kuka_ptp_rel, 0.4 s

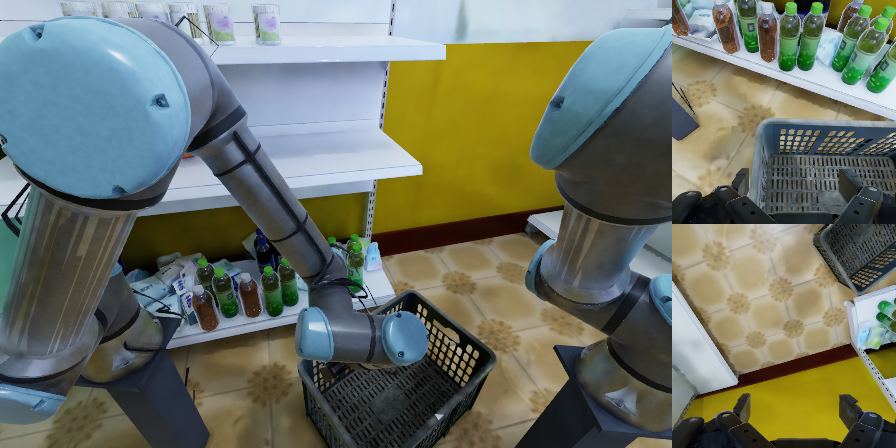R joints 45 -127 111 -96 -70 -41, 375 -547 929, 49 0 -87, 1 100 1, 88. L joints -169 -125 -117 -42 118 -305, 76 34 419, 41 32 -86, 67 -75 4, 88. Camera -347 15 1086, 82 7 -57, 9 -100 0

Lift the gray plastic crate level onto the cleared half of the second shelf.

L: PTP_REL {A1 -4.88, A2 -8.21, A3 2.43, A4 3.19, A5 -2.63, A6 -4.09}
